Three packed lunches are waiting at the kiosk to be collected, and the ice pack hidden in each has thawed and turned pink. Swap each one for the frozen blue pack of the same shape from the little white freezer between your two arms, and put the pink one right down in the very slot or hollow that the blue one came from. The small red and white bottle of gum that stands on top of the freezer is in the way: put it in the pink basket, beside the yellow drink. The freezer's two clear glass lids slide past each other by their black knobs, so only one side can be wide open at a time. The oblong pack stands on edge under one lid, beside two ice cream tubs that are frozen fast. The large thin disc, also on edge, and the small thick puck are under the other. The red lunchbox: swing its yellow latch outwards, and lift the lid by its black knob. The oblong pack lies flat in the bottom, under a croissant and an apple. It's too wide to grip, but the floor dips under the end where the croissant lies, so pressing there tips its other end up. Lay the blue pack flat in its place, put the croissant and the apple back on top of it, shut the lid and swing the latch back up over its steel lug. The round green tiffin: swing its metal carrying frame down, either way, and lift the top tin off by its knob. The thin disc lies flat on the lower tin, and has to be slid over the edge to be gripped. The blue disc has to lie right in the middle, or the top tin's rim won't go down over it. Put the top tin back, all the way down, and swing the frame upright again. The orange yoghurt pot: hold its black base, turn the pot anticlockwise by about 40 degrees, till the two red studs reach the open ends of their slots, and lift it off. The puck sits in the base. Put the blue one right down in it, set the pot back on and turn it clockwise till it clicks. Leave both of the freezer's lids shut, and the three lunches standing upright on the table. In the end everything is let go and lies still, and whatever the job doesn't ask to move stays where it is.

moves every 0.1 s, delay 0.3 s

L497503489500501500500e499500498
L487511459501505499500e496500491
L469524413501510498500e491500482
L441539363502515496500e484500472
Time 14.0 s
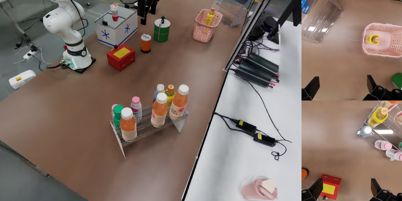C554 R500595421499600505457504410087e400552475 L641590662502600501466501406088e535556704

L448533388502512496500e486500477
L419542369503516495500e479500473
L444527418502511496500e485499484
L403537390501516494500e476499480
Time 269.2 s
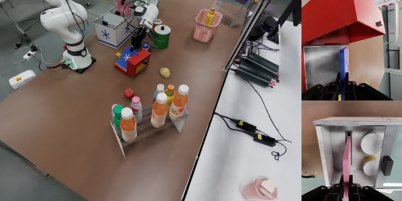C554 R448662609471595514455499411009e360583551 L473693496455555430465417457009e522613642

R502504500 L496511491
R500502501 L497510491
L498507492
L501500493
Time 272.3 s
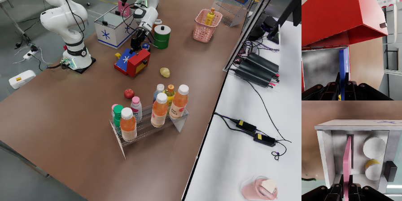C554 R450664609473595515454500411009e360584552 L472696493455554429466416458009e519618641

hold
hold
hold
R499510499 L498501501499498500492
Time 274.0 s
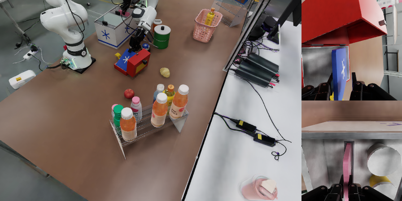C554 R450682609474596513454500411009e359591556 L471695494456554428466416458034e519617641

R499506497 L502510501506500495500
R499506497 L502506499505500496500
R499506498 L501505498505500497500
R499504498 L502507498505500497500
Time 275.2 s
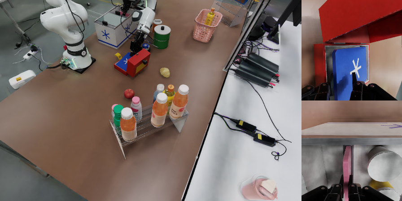C554 R450684609474596514454500411009e359592556 L474707498463567436458427447034e510614640

R497500500 L499500496
R497500500 L499500496
R498500500 L499500497
R498500500 L499500497
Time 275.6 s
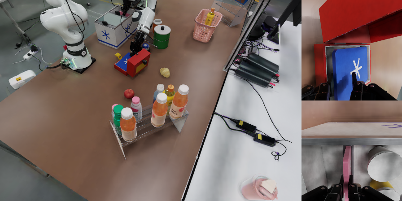C554 R450684609474595515454501411009e359591556 L474707498464568436457427446034e509614640

R498500500 L498499498
R498500500
R498500500
R498500500
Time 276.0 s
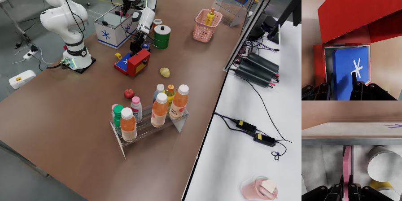C554 R450684609474595515454501411009e359591556 L473707497464569437457428446034e508615640

R498500500
R498500500
R498500500499499500521
R498500499499499500521
R499500499499499500521
R502498498499500499510
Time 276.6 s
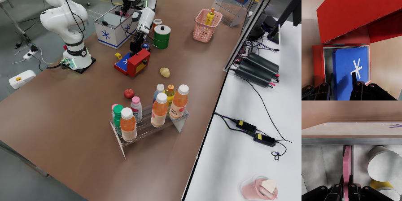C554 R450684609474595515454501411009e359591556 L473706497464569437456428446034e508615640

R505495498
R506494499
R506494499
R505495499
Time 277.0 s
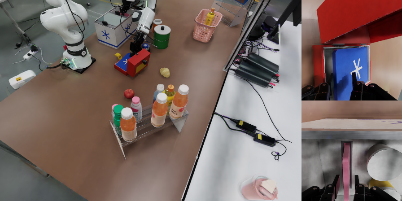C554 R448686609473595513455500411030e359591556 L473706497464569437457428446034e508615640

R503497500
hold
hold
R499489500497500495500 L500501500503500498500
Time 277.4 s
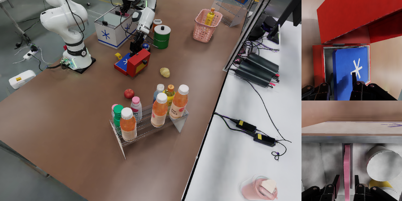C554 R449685608474596514454501411029e359591556 L473706497464569437457428446034e508615640

R500476500495500490500 L500501500507500495500
R500462501492501485500 L502499501506500495500
R500455502491501482500 L504493501504500495500
R500459502491502482500 L506492503502500496500
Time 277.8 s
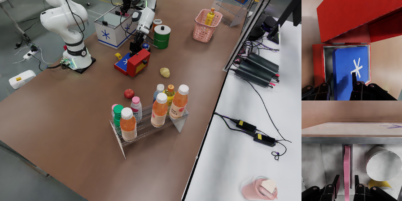C554 R450682608476596512455500411029e357590555 L473707497464570439457429444034e506615640

R501461498491502482500 L510491506
R504463494490502481500 L513491508
R500472481492502484500 L514491510
R495481470494502488500 L515491512502500497500
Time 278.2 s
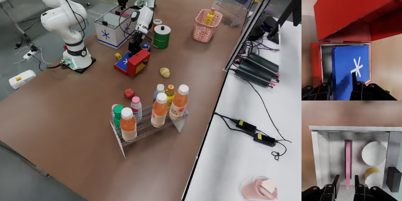C554 R448669608489599507455501411029e349589551 L471706496465572440455431443034e503614640

R491490464495502492500 L515493513502500498500
R487495456496502495500 L515493514502500498500
R485495455497501496500 L515494514502500498500
R484495457498500496500 L513494514
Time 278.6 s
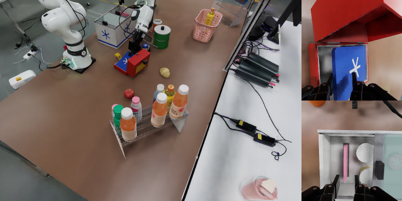C554 R446658603501600501455501411029e340589546 L472703496465572440455431443034e504612640

R485495462498500497500e470513483 L511494514
R490497472498500497500e476514489 L510495513
R495499483498500497500 L512491515
R499500490498499497500 L513488517
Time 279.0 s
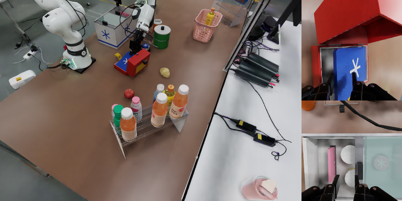C554 R442657594501600500454501411029e334588541 L474702497466572440455431443034e504611641

R502500493498499496500 L515486518
R503500494498499496500 L515486519
R503500494498499496500 L514487519
R502500495498500496500 L514489519
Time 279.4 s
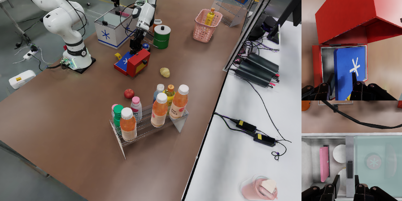C554 R440656589501600500454501411029e331588538 L474700498465572440455431443034e506608641

R501500496498500497500 L513491518
L513492518
L513494517
R500500502 L511496515
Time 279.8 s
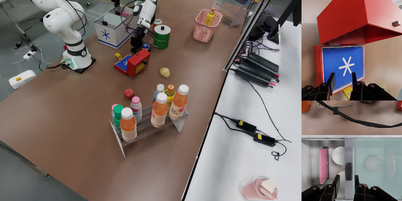C554 R440656588503600499454500411029e330590538 L476697499465573441456431442034e507604643

R499500503 L511498514500500497500
R499500504 L510499513500500497500
R499500504503500502500 L509500512
R499501504 L509500512
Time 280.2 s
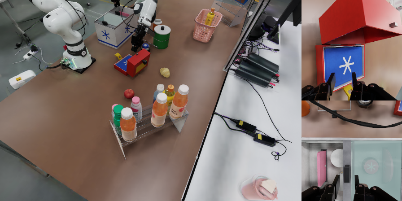C554 R441656587506600496454499411029e328593539 L477695501465573441456432442034e508602643

R499501503 L508501511
R499501502 L505503511
L502504508
L499504505
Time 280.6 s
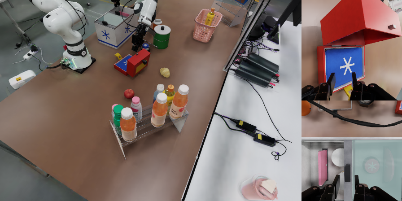C554 R440656587505600498454501411029e328593539 L479694502467573440455432442034e509600644

L498503501
L498502499
L499501497
L500500497
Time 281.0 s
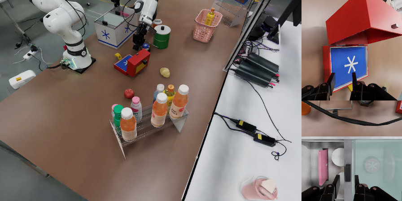C554 R440656588505600498454501411029e328593539 L479695504467574441454433442034e509598645

L500500497
L500500497
L500500497
L500500497
L500500497
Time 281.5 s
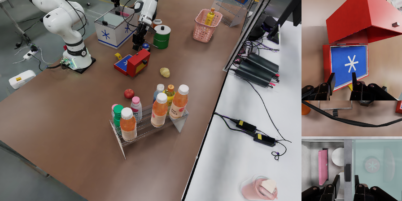C554 R440656588505600499454501411029e328593539 L479695505467574441454433442034e509598645

L500500497
L500500497
L500501497
L500501498
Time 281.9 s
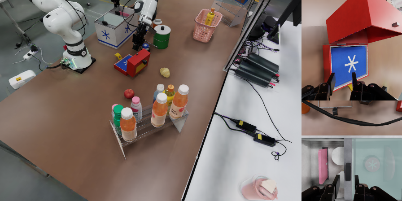C554 R440656588504600499454501411029e329592539 L479695505467574441454433442034e509598645

L499502498
L499502498
L499502498
R498503493499500500481 L508497510503498499506
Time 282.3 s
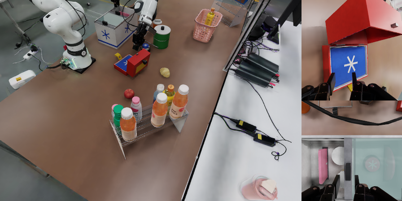C554 R440656588504600499454501411029e329592539 L479694504467574441454433442034e509598645

R494506486500500501481 L516492522505496498506
R490508479500500502482 L524487533507493496505
R489508480 L523486535508493496500
R489507481501500502489 L525481544509492496500
R490506483501500501490 L526479550510491496500
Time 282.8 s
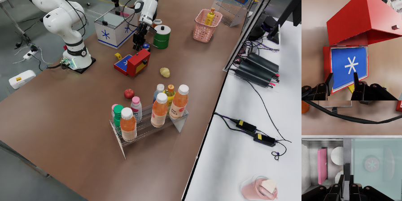C554 R439658586503600499454500411010e328592538 L482694505469574441455434441040e509596646

R491506483501500501491 L530479556511490496500
R493505487 L525483550510492496500
R496515491 L526483553511492496500
R499525496 L526483555511491496500
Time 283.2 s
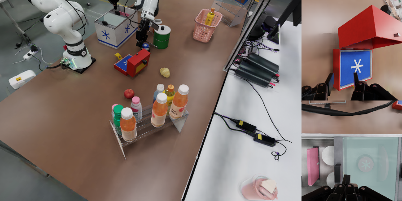C554 R437660582500600498455499411000e327592536 L487691511475578442456438435040e508589649

R501536499 L528483559512490496500
R501532499 L524485552510492496500
R503521501 L524484555510492496500
R506508504 L525483557511491495500
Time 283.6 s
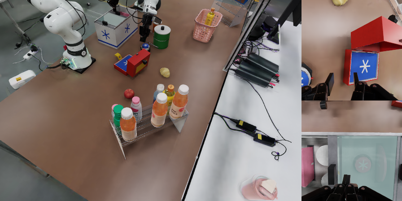C554 R436666581499600499455499411000e326592535 L494686521482583447459444427040e505578656

R508501507 L527483562512490495500
R508499506e505500506 L523485554510491496500
R512499514e511499510 L522484556510491496500
R514500521 L523484559510490496500
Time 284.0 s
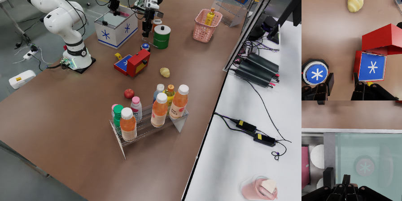C554 R435671581499600499455499411000e326593536 L500681531488587452462452421040e502571663

R516500527 L525484563511489495500
R514500524 L520486555509491497500
R516500529502502501500 L519489559509491497500
R518499535502503501500 L519493562510490496500
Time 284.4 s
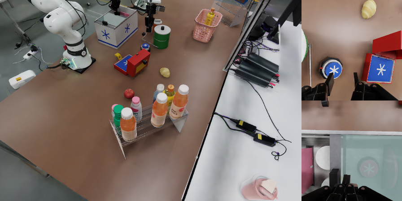C554 R437671584501600498456499410000e327593538 L504678539494590457466458416040e500565670

R520498541502503501500 L521495568511489495500
R517498535502503501500 L516496558509490497500
R518498537502503501500 L514499560509490497500
R518498538502503501500 L514503563509490497500
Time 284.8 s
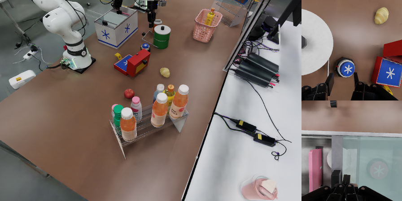C554 R442672591501600498457499410000e332593543 L510675551502593464471467410040e500560678

R519498542502503501500 L516507568510489496500
R516498535502503501500 L513505558508491497500
R517499537502503502500 L512505560508490497500
R517499538502503502500 L512505562509490497500
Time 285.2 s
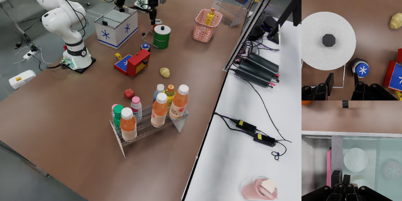C554 R447672600501600498457499410000e339594548 L513675563508596472477474406040e500556684

R518498541501503502500 L512507567510489496500
R514498534501503502500 L510504558508491497500
R509498523501503502500 L509504559507491497500
R503499513501503502500 L509504562507490496500
